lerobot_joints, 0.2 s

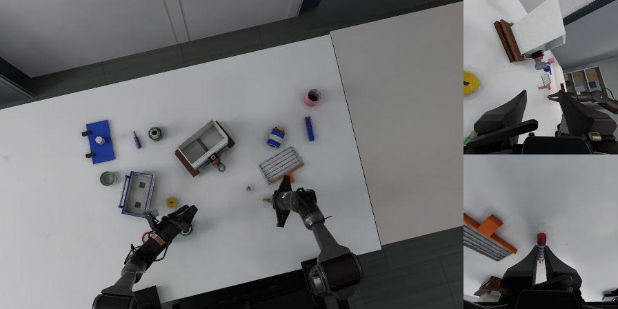R joints 10 94 -41 25 37 97, 265 -216 33, 9 24 -97, -93 36 0, 13. L joints -20 101 -23 42 -60 -84, 301 64 110, 55 -78 -30, -15 -45 88, 60. Camera 237 -64 1499, 15 -3 -99, -22 -98 0
{"right_j1.pos": 10.0, "right_j2.pos": 93.8, "right_j3.pos": -40.9, "right_j4.pos": 25.4, "right_j5.pos": 36.8, "right_j6.pos": 96.8, "right_grip.pos": 13, "left_j1.pos": -20.5, "left_j2.pos": 101.0, "left_j3.pos": -23.4, "left_j4.pos": 42.1, "left_j5.pos": -60.4, "left_j6.pos": -83.8, "left_grip.pos": 60}

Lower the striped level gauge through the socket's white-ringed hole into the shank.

{"right_j1.pos": 9.9, "right_j2.pos": 92.6, "right_j3.pos": -41.4, "right_j4.pos": 24.7, "right_j5.pos": 37.9, "right_j6.pos": 97.7, "right_grip.pos": 8, "left_j1.pos": -20.3, "left_j2.pos": 100.4, "left_j3.pos": -23.4, "left_j4.pos": 42.7, "left_j5.pos": -60.6, "left_j6.pos": -83.8, "left_grip.pos": 60}
